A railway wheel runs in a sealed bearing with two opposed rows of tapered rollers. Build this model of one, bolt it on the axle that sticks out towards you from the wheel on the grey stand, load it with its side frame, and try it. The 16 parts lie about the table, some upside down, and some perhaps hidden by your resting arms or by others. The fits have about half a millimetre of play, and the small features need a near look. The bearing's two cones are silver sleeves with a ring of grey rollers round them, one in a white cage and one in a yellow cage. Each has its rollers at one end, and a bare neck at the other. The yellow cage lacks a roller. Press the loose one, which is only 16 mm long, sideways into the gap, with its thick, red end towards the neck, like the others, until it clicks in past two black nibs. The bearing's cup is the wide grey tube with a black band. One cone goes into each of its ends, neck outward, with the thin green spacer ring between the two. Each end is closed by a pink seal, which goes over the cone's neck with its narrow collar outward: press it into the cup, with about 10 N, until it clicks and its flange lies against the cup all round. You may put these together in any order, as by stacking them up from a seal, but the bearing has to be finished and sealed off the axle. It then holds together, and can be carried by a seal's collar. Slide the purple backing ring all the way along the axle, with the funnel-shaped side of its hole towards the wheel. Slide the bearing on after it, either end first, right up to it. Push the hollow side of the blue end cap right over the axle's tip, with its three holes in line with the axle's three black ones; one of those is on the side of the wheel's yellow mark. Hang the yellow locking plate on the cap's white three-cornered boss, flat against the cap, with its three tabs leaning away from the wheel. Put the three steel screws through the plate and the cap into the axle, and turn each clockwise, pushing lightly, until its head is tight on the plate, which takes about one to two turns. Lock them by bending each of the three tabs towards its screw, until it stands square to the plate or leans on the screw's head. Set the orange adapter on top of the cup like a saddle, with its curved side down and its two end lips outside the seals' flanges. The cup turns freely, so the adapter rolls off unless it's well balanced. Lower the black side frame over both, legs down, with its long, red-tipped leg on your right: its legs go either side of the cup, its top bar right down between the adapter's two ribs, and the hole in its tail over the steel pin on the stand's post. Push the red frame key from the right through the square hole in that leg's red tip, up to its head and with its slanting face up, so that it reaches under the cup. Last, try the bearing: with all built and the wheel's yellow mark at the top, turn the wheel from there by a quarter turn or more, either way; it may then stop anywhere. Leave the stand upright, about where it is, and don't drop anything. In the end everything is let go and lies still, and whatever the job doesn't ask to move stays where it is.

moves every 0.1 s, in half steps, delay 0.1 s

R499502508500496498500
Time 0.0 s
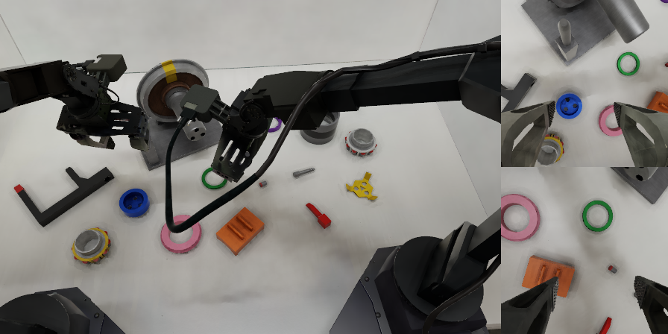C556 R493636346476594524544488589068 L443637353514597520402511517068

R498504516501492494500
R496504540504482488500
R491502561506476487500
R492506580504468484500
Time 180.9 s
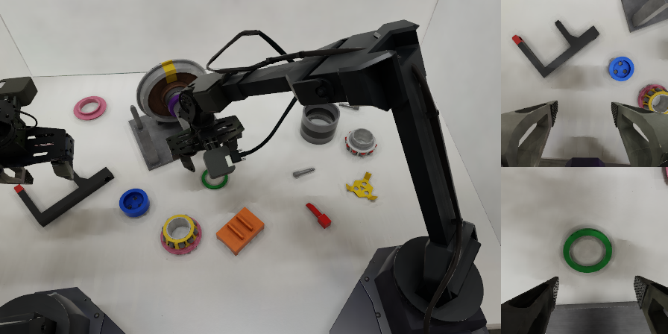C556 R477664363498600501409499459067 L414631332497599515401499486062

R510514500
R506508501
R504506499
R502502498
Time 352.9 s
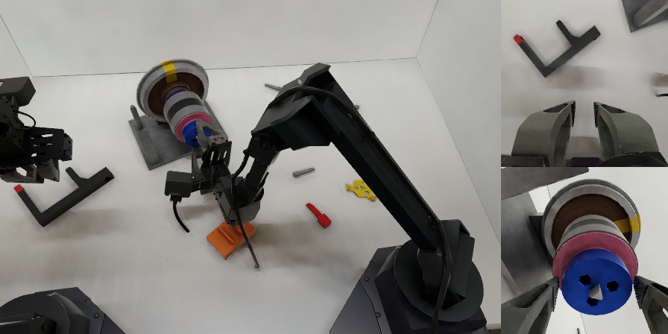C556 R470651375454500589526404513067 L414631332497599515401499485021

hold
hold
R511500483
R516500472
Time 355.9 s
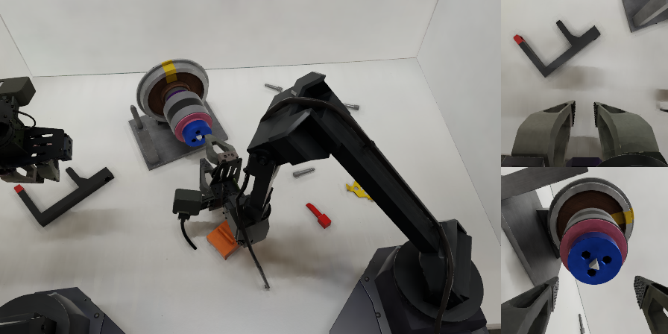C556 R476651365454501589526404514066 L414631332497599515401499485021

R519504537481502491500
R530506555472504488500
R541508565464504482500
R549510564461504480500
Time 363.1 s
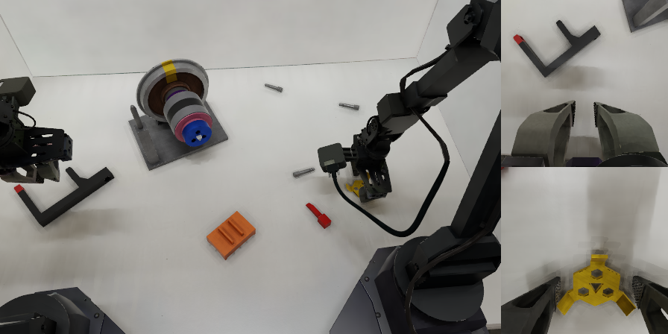C556 R563678356500600500495500600064 L414631332497599515401499485021

R500508498
R500504498
R501504496
R500504498
R501504496
R501504496
R501504496
R501504496
R501504496
R501504496
R501504496
R501504496
R501504496
R501504496500502500460
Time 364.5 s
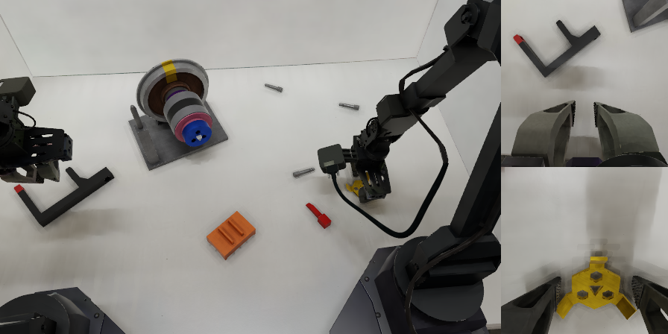C556 R563679357500600500495500600063 L414631332497599515401499485021

R501504496500502500460
R501504494498502500460
R501502494498502500460
R501504492498502500460
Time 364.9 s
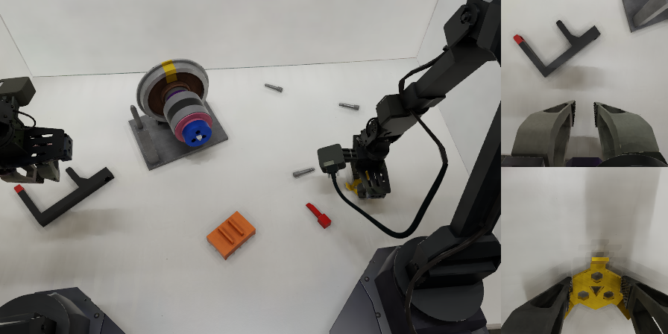C556 R563679357499600501495499600044 L414631332497599515401499485021

R501502494498502500460
R501484494
R501466494
R500452498
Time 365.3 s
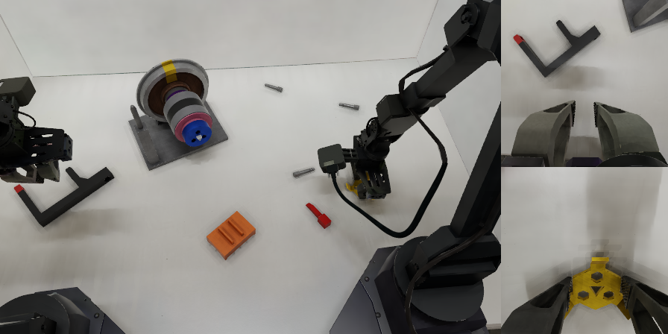C556 R563678356500600500496500600044 L414631332497599515401499485021

R500446500
R498462500
R498480500
R498492498
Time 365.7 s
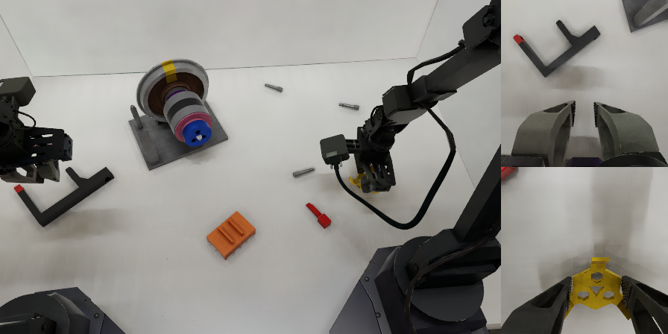C556 R563671356500600500498500600044 L414631332497599515401499485021

R498492500
R498492500
R500494498
R498496498
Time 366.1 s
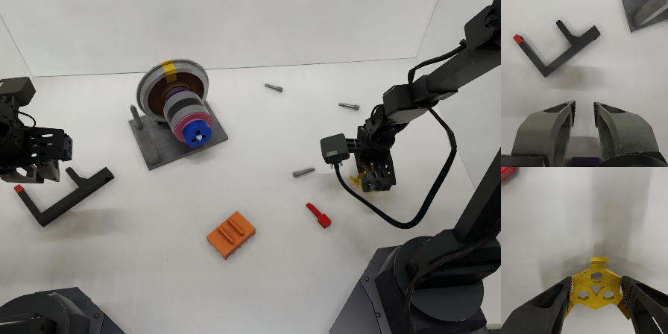C556 R563671356500600500497500600044 L414631332497599515401499485021

hold
hold
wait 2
R492496499504496501490
R486490500508494501490
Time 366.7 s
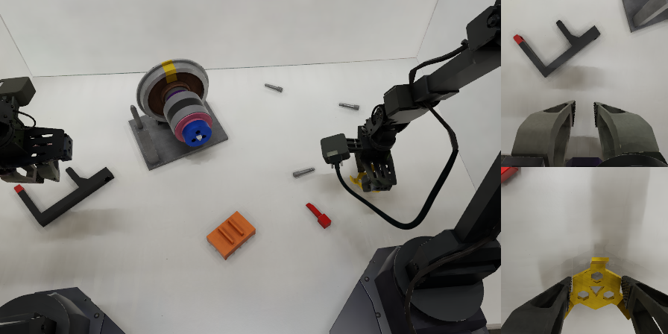C556 R563670356500600500497500600044 L414631332497599515401499485021

R468478497517488505490
R454468495525484506490
R443460491531480509490
R437458488533478511490
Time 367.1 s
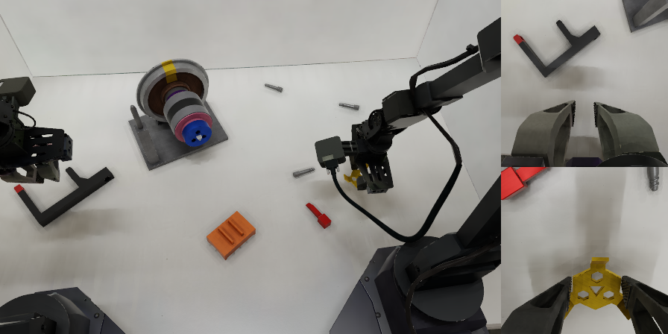C556 R556665355496599514488486598044 L414631332497599515401499485021

R432464494534476513490
R427470503536476514490
R423480517534480513490
R419488524532480513490
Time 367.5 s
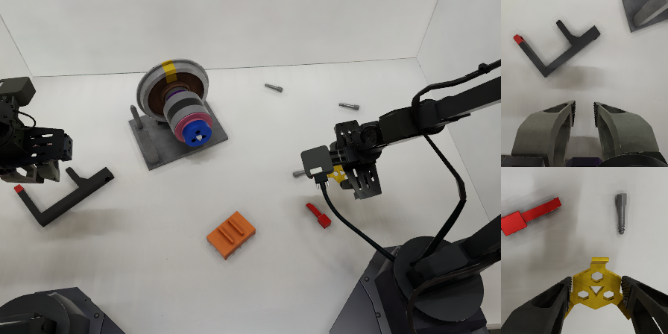C556 R545660355486594531477466591044 L414631332497599515401499485021

R440496521523486510490
R442498524523488508490
R435500527527488508490
R444500520521492507490
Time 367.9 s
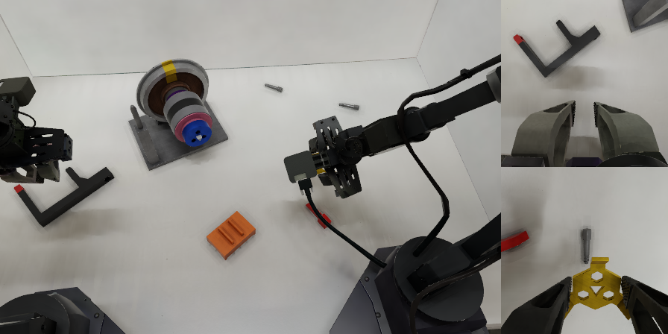C556 R534657360476586545469449580044 L414631332497599515401499485021

R443498518525492506490
R434492524531490507490
R426486521538488506490
R426482521540488504490
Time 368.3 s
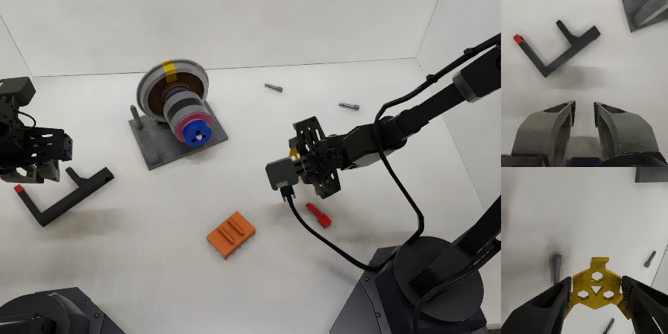C556 R523656363469576558466435567044 L414631332497599515401499485021

R431478518542488504490
R433474514544490503490
R438470509544490501490
R445468504544492501490
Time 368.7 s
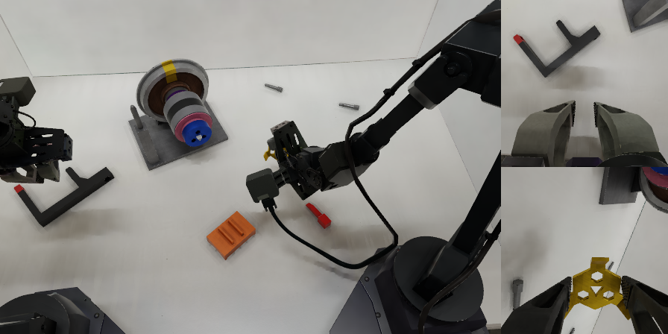C556 R512652365463559572461420545044 L414631332497599515401499485021

R447466500544494501490
R450466496545494499490
R437472501547494499490
R428480505547494499490
